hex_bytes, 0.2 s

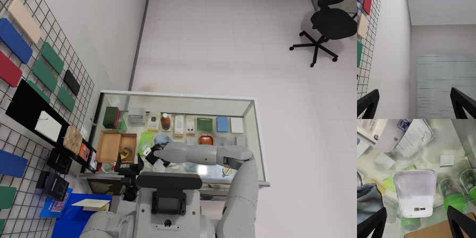R -129 1284 370, -20 97 15, -63 -1 -77, 76. L -219 962 277, 0 -66 75, 100 0 -1, 89. Camera 1336, 2 90 44, 100 -2 0

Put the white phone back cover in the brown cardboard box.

7B882A8158017DF7BE26F82380280F7F581D803032
